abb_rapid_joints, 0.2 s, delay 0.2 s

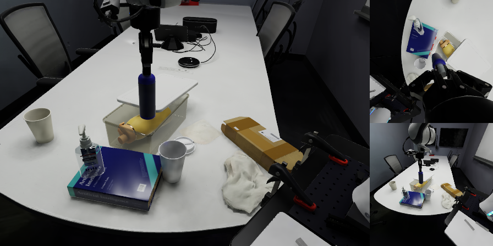R joints 37 24 -25 -107 12 130 129, 618 152 329, 2 1 -100, 82 -57 1, 24. Camera 79 543 610, 57 -59 -57, -70 -72 5
MoveAbsJ [36.7,24.4,-24.9,-107.4,11.8,129.9,129.5], vmax, fine, tool0;
g_MoveTo 24.4;

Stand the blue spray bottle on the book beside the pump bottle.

MoveAbsJ [38.6,33.6,-23.6,-95.6,13.5,125.4,139.4], vmax, fine, tool0;
g_MoveTo 0.0;
